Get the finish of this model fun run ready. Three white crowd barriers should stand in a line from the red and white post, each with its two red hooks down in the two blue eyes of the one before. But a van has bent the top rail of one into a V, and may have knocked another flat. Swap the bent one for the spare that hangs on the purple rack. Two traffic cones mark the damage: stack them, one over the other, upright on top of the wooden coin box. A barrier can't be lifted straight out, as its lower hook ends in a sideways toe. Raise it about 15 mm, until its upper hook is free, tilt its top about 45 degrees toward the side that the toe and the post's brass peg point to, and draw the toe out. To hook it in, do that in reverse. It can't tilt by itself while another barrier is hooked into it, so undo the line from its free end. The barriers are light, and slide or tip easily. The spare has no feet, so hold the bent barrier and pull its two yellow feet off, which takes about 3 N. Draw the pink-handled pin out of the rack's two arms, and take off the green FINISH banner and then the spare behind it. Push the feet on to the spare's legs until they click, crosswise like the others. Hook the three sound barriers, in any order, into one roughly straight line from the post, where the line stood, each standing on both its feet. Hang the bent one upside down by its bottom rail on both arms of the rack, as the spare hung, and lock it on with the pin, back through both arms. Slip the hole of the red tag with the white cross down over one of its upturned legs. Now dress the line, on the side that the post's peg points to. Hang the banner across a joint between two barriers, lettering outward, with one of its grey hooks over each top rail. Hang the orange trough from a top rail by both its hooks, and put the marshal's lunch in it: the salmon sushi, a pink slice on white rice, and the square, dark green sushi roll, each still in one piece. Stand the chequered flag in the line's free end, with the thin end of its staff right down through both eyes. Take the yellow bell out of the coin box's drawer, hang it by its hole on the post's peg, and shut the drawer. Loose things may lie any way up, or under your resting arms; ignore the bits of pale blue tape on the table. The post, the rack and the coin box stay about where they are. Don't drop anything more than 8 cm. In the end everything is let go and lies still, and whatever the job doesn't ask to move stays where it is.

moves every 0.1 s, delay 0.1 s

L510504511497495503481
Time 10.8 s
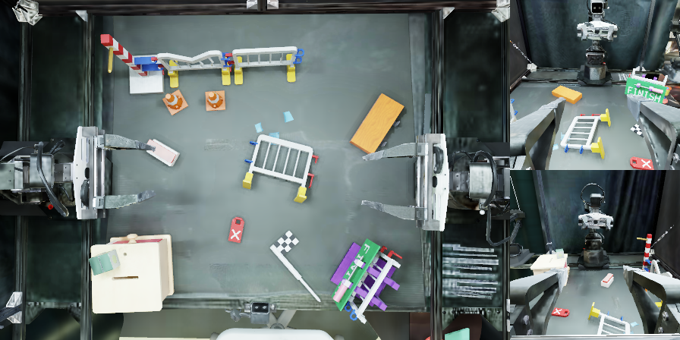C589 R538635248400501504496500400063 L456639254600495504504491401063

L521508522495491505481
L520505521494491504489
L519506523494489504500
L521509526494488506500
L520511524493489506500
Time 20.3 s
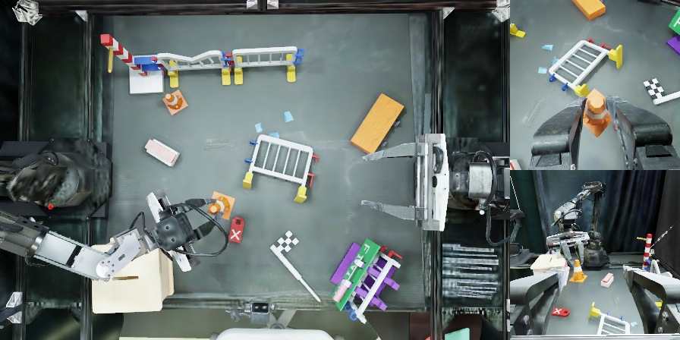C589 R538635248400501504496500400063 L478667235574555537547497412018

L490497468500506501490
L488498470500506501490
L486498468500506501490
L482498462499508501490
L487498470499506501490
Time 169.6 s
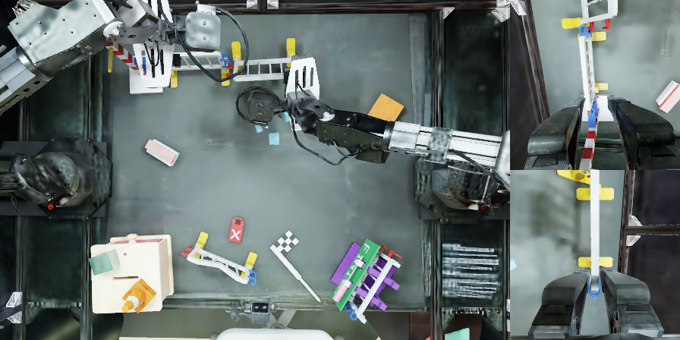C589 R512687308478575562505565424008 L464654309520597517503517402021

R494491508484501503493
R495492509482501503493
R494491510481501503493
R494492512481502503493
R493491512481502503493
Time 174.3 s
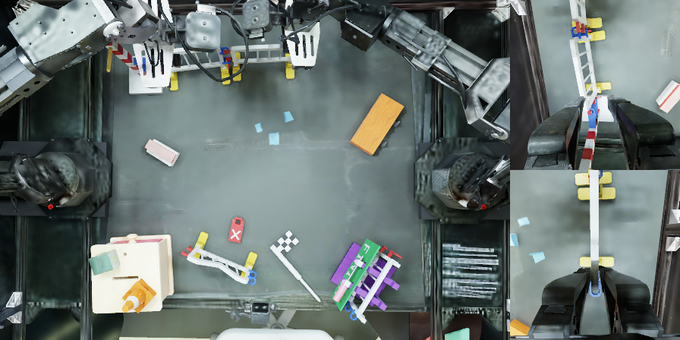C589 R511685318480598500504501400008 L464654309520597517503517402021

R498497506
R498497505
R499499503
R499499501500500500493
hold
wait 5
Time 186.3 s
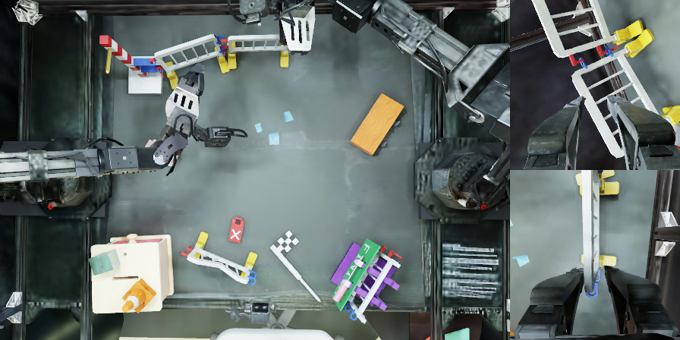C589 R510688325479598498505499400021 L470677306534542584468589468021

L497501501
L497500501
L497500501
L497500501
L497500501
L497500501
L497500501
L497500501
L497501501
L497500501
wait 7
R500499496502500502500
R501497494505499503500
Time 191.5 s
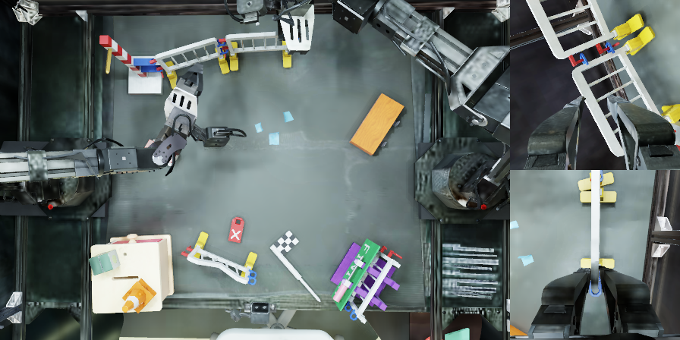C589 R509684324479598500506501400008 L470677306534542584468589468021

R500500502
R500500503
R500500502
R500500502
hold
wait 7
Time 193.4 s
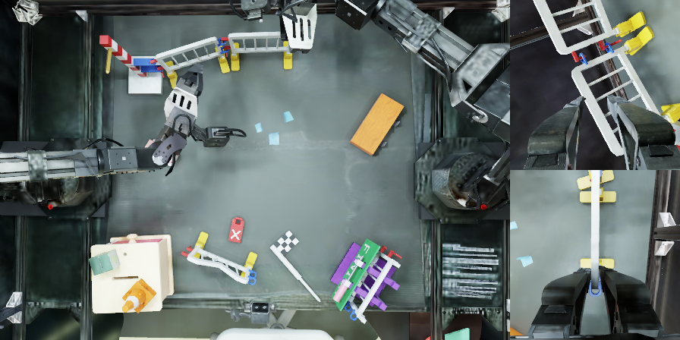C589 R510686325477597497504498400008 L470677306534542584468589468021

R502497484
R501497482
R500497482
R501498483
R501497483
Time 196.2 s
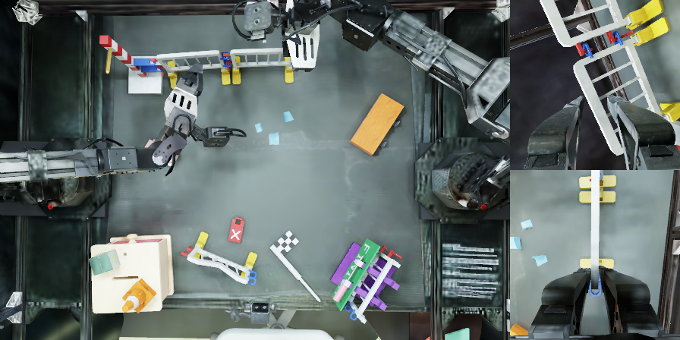C589 R511687317477597498504499400008 L470677306534542584468589468021

R502506495499499498515
R501505495499500498511
R501505495
R500504495
R500504495
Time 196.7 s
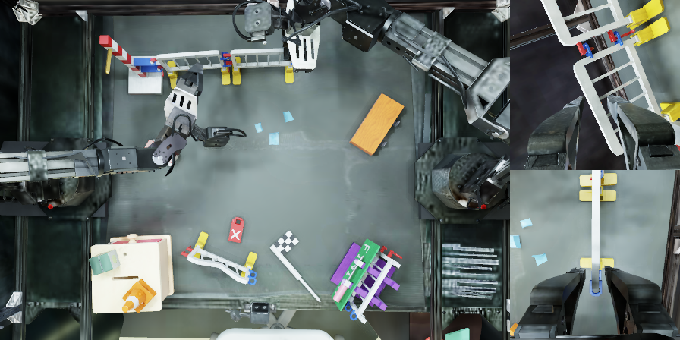C589 R511687316477597498504499400021 L470677306534542584468589468021

R501505495
R499501498500500500500
R498500500
hold
hold
R499501499
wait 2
R499501498
R499501498
hold
R503486500500500501500
R506471500
R507469501
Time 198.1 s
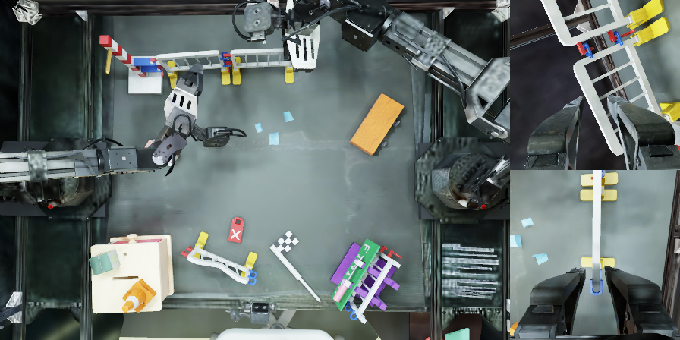C589 R511686316478597497505498400021 L470677306534542584468589468021

R504476487497499501509
R502485473493498501509
R501491462490497500505
R499495455488496499500
R499498452487495498500
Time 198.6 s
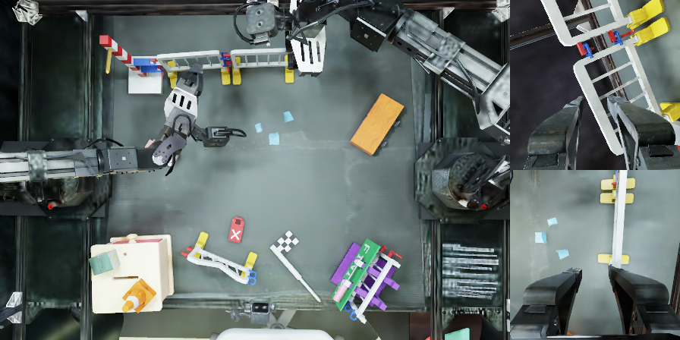C589 R512679307478597488508490401029 L470677306534542584468589468021

R499499452487495498500
R500497452487496499500
R502497453486496498500
R502497453486495498500
R503495453486495498500
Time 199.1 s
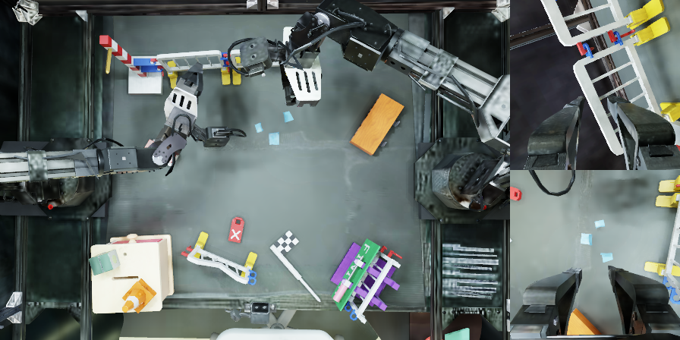C589 R511679288482593468514471405029 L470677306534542584468589468021

R504494452486495498500
R505493452486495498500
R507492453486495498500
R509491454486494497500
R509491454486494497500
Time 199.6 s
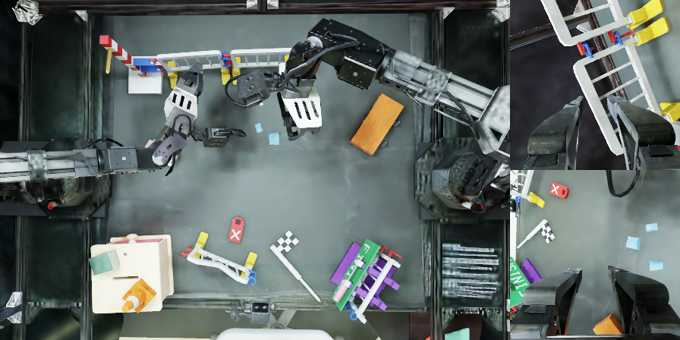C589 R512677268487585450519452414029 L470677306534542584468589468021

R510490454486494497500
R511489455485494497500
R512489458486494497500
R514492457485494496500
R514496456484493495500
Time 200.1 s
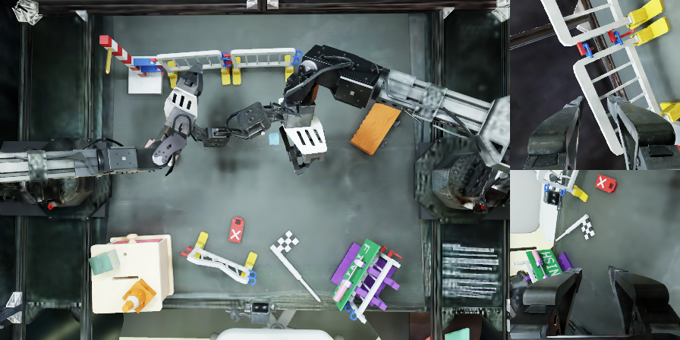C589 R515673249496574433523435427029 L470677306534542584468589468021

R513498462486494495500
R514501461485494495500
R514505460484494495500
R513507465485495496500
R514509464485495496500
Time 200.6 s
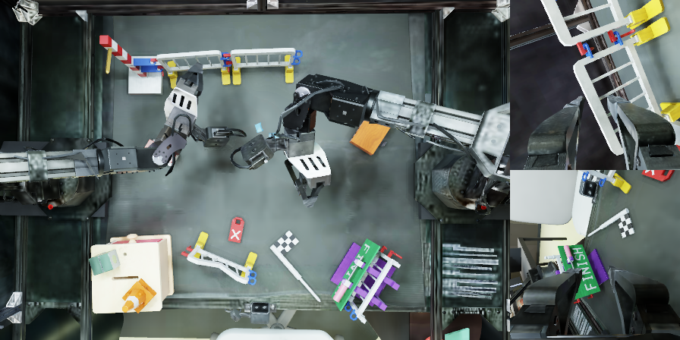C589 R520672232506559419524421444029 L470677306534542584468589468021

R515512462484495496500
R514512465485495496500
R515513465485497495500
R517515465484498494500
R517515466485498494500
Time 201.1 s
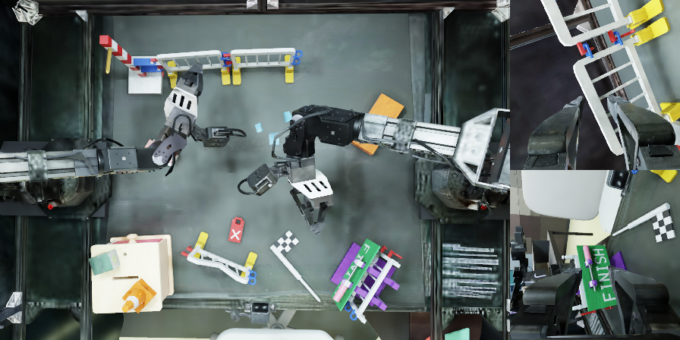C589 R525676217513541409522410463029 L470677306534542584468589468021

R519516466486499493500
R520516465485500493500
R520516467486501493500
R522515467486502492500
R523516469487503492500
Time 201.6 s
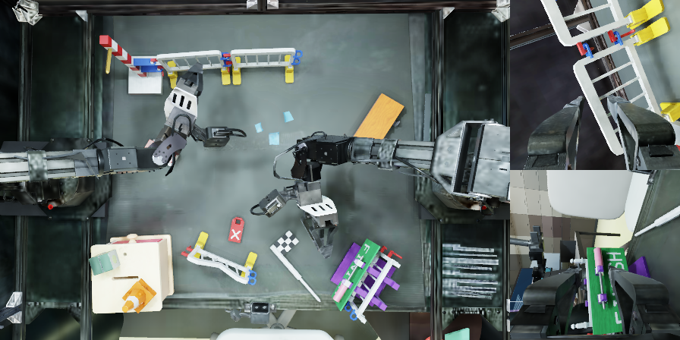C589 R531682202516521403515403482029 L470677306534542584468589468021

R522515471489503492500
R518511479492503493500
R516509484493503494500
R516509486494503495500
R515509488495502495500
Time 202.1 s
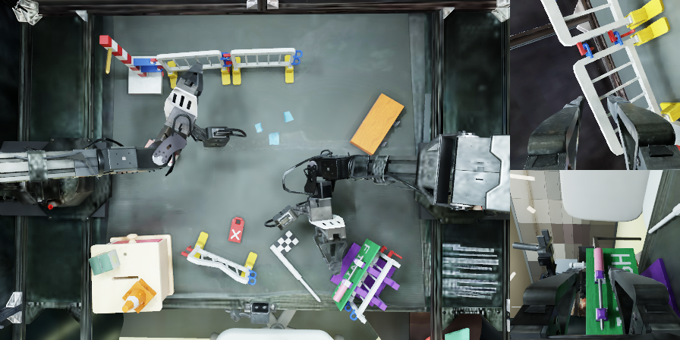C589 R537687192512507401505400494029 L470677306534542584468589468021

R514507489496501495500
R513506492497501496500
R512506493497502496500
R512505493497502497500
R510504495498501497500
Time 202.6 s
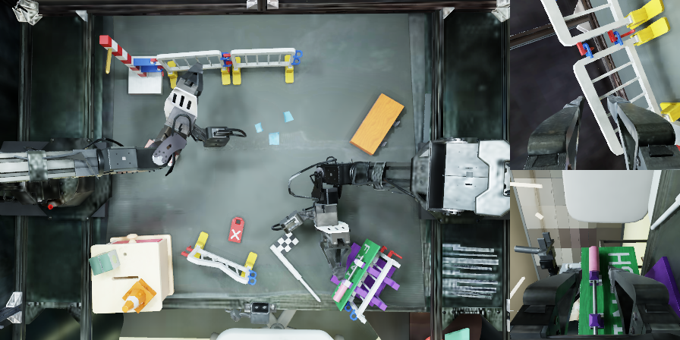C589 R540689189509503400501400497029 L470677306534542584468589468021

R509502497
R506500499499499500500
R502498500
R503499500499500501500
R503498500
R503499500
R503499500
R503499500
R503499500
R503499500
R503499500
R503499500
R503499500
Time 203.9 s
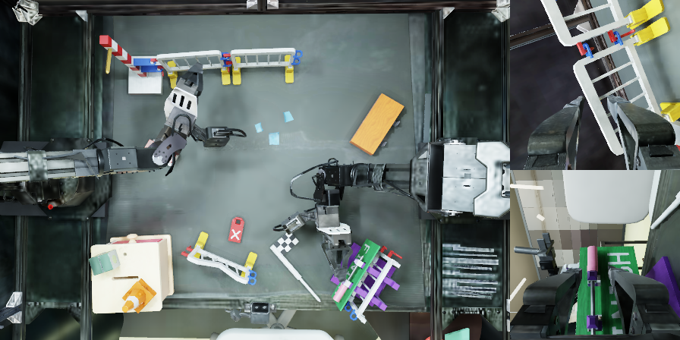C589 R540690188509502400501400498029 L470677306534542584468589468021

R503499500
R503499500
R502500500
R502500500
R502500500
R503500500
R502500500
R502500500
R503500500
R503500500
R502500500
R502500500
R502500500
R503500500
R502500500
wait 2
R500501492
R500501484
R501502483
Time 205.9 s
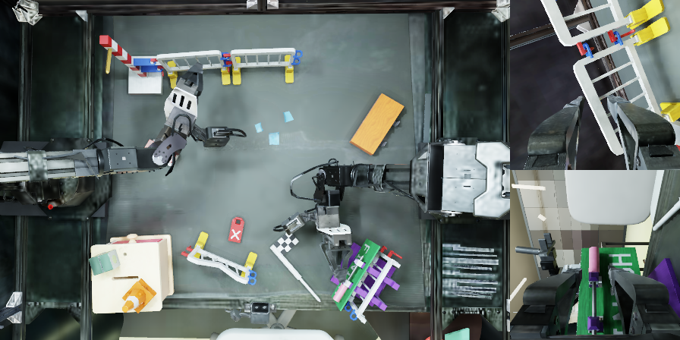C589 R540689187508501400502400499029 L470677306534542584468589468021

R502503483
R501502486
R501503488
R501503490
R501503490
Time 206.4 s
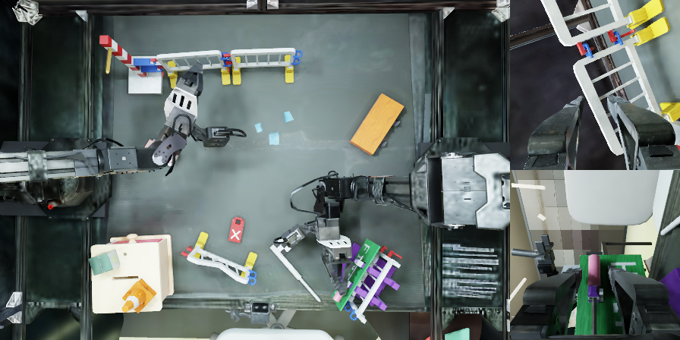C589 R540689181508501400502400499029 L470677306534542584468589468021

R501503490
R501503491
R501503495
R501502497
R500501499500499499471
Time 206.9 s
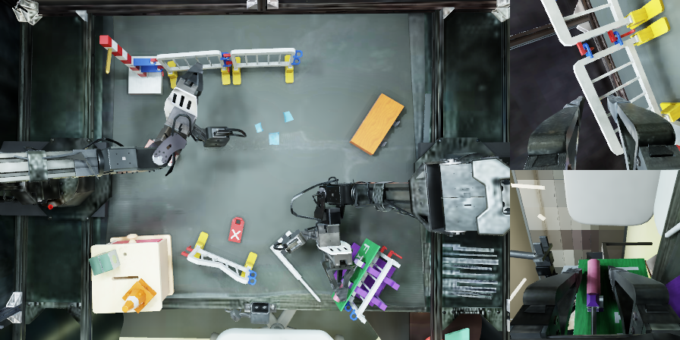C589 R540689178508501400502400499029 L470677306534542584468589468021

R500501500501500499471
R501501500501500499484
R500502500501500500487
R500501500501500500487
R500501500501500499487
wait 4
R498501496500499500490
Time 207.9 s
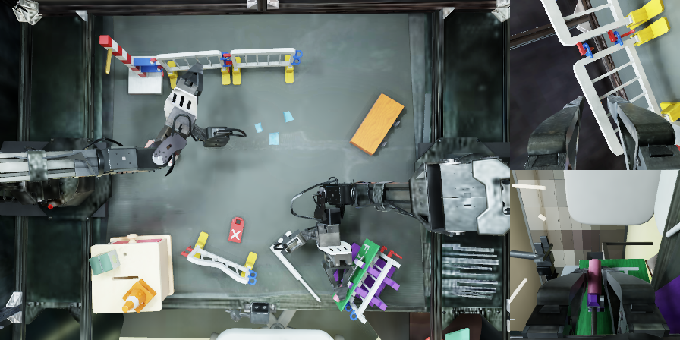C589 R541689178509501400501400499013 L470677306534542584468589468021

R497501493
R495501489
R494501486
R494501488
R495501489
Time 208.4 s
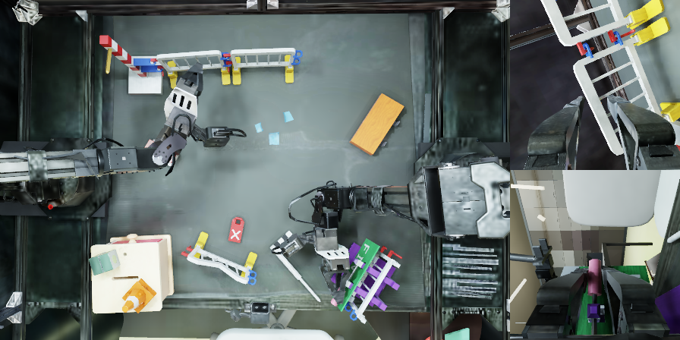C589 R539689175509501400501400499013 L470677306534542584468589468021

R496501489
R495501489
R495501490
R497501492
R498500495
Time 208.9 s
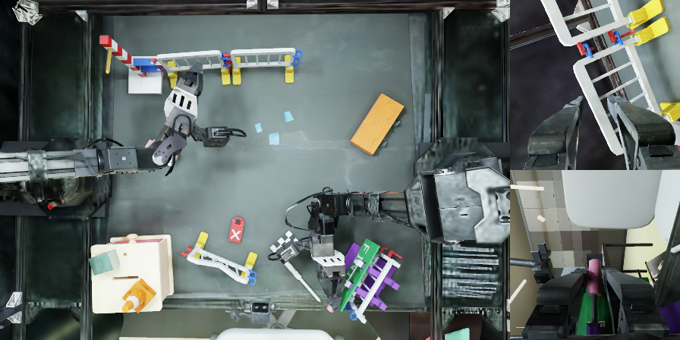C589 R537689172509501400501400499013 L470677306534542584468589468021

R499500497
R499499499
R500499498
R499499498
R499499498
R499499498
R499499498
R499499498
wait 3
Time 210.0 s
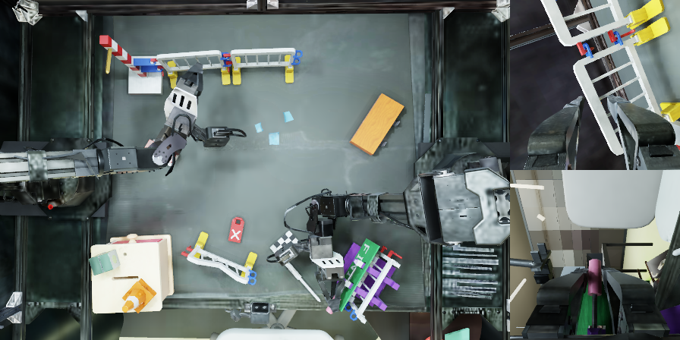C589 R537689171509501400501400499013 L470677306534542584468589468021

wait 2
R496501491
R491501482
R487501477
R486501476
R486501477
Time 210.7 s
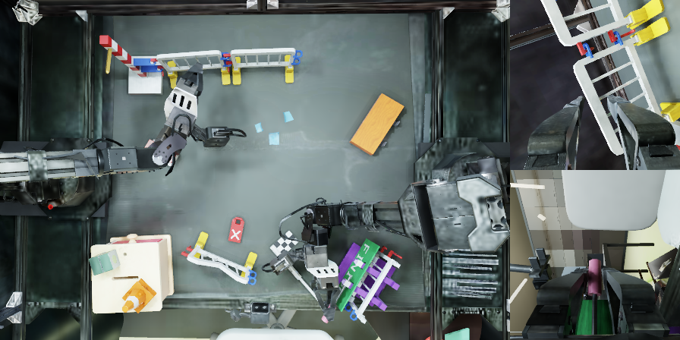C589 R534689165510501400501400499013 L470677306534542584468589468021

R486500478
R490500486
R494499494
R489494506502503508490
R482489514504504515490
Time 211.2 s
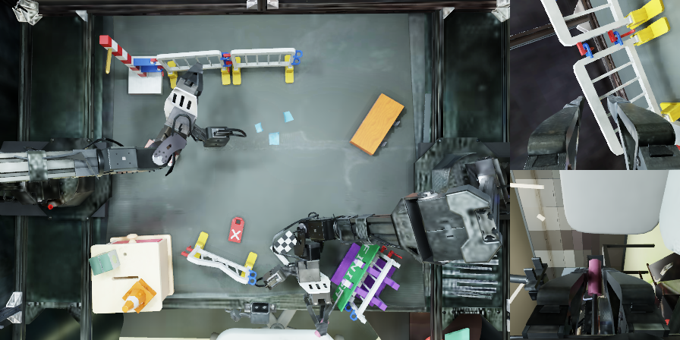C589 R530690159510501401501400499013 L470677306534542584468589468021

R479485518506505521490
R476483522507506523490
R477485523507505523490
R477485523508505523490
R478485523508505523490
